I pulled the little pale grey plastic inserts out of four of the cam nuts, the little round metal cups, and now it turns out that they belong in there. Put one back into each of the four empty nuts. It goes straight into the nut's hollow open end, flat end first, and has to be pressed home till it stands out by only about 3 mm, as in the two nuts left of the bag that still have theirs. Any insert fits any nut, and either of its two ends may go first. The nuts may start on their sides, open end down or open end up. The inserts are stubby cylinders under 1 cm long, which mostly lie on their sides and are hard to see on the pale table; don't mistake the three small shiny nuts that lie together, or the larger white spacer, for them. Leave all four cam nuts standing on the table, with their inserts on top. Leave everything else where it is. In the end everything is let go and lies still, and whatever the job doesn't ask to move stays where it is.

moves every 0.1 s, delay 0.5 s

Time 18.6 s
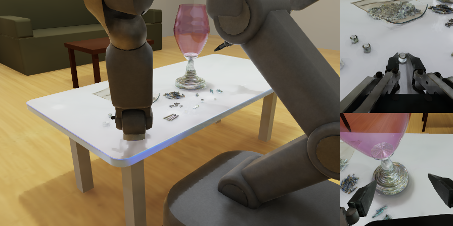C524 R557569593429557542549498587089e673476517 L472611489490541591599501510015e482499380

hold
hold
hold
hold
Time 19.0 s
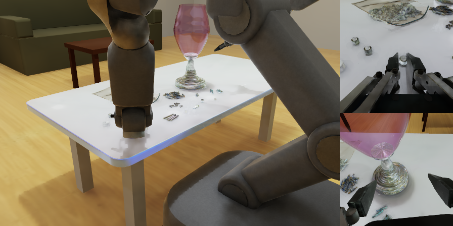C524 R557569593429557542549498587089e673476517 L471610490490541590599501510015e484499379

L502500500500500500485
L503501501500500500485
L503502501500500500492
L502502501
L500503500e510504499
L500504500e512505499
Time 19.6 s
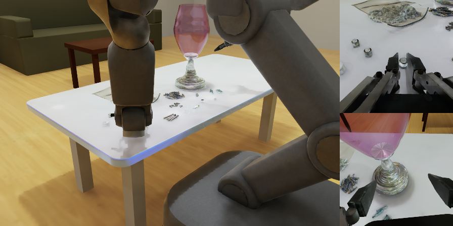C524 R557569593429557542549498587089e673476517 L471610491490541591599501510012e484499378

L499504499
L499504498
L500503499
L500503500
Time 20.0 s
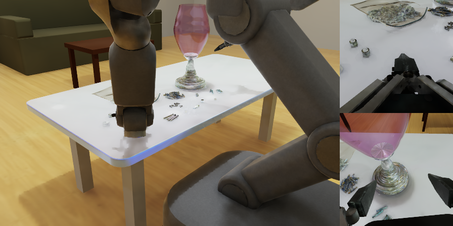C524 R557569593429557542549498587089e673476517 L472610491491541591600501510000e485500378

L500503500e508503499
L500502499e507502499
L499498498
L500493498
